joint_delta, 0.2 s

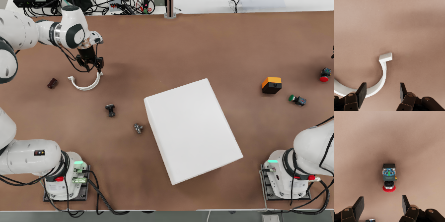R joints -23 44 -15 -76 8 99 -10, 528 -881 129, -31 15 -94, -47 -88 1, 68. L joints 3 23 -14 -119 6 126 -6, 504 438 86, -26 4 -97, -14 -99 0, 60. Camera -90 22 1040, 35 1 -94, -1 -100 -2

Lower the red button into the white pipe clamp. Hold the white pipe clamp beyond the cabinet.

R478552506578513463498501 L498497500500503500500501
